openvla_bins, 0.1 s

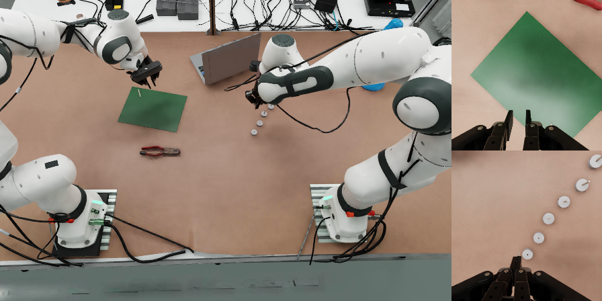R 133 -190 1088, -10 41 91, 99 4 10, 3. L -339 -301 1170, 7 45 89, -86 48 -18, 22. Camera 1076, 2 -40 -91

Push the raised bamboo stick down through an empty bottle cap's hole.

133 132 134 128 131 127 0 114 125 137 130 127 134 60
